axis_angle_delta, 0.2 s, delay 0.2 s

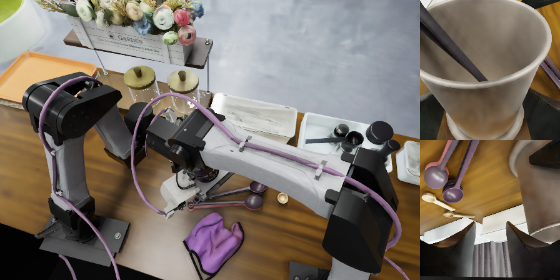R 191 -6 125, 21 -11 -97, 61 79 4, 36. L 253 59 52, 0 -100 -6, -100 0 -1, 84. Camera -74 -32 694, 51 11 -85, 22 -98 0

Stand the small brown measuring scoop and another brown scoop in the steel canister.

right position: -0.9 -2.8 -0.7; rotation: 0.60 0.58 -0.55 23.2; gripper: 4.4
left position: -0.1 0.1 -0.2; rotation: 0.28 0.96 0.07 1.7; gripper: 6.6
